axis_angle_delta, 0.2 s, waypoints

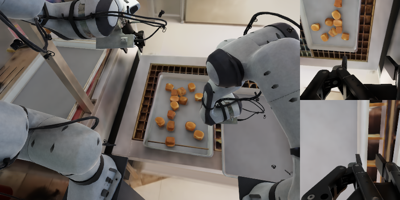R 449 -217 -269, 0 -22 -97, 0 97 -22, 30. L 460 238 227, 25 -11 -96, -2 99 -11, 65. Camera -106 7 719, 54 19 -82, 19 -98 -10

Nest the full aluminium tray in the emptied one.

right position: 0.2 0.1 0.8; rotation: 0.73 0.68 -0.05 0.8; gripper: 3.0
left position: 0.7 0.0 -2.1; rotation: -0.24 0.94 -0.25 2.2; gripper: 5.9
